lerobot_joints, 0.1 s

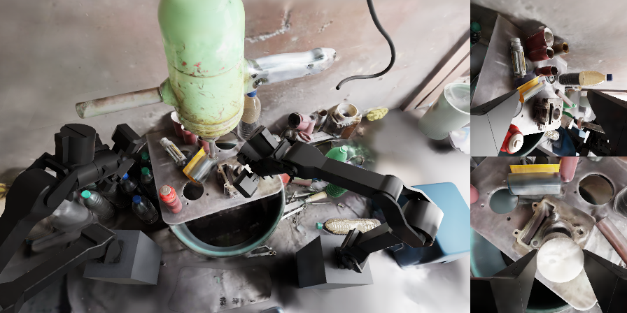R joints 53 89 66 -35 0 -2, 233 -49 128, 31 41 -86, 82 -57 3, 42. L joints -27 41 55 -51 0 -70, 211 251 256, 70 -36 -61, 36 -56 75, 76. Camera -126 1 835, 50 -1 -87, 2 -100 2
{"right_j1.pos": 52.9, "right_j2.pos": 89.3, "right_j3.pos": 66.0, "right_j4.pos": -35.5, "right_j5.pos": 0.1, "right_j6.pos": -2.4, "right_grip.pos": 49, "left_j1.pos": -27.0, "left_j2.pos": 41.4, "left_j3.pos": 54.9, "left_j4.pos": -50.9, "left_j5.pos": 0.4, "left_j6.pos": -70.4, "left_grip.pos": 89}

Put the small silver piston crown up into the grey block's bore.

{"right_j1.pos": 52.9, "right_j2.pos": 92.0, "right_j3.pos": 69.0, "right_j4.pos": -36.4, "right_j5.pos": 0.0, "right_j6.pos": -2.4, "right_grip.pos": 0, "left_j1.pos": -27.0, "left_j2.pos": 41.4, "left_j3.pos": 54.9, "left_j4.pos": -50.9, "left_j5.pos": 0.4, "left_j6.pos": -70.4, "left_grip.pos": 89}
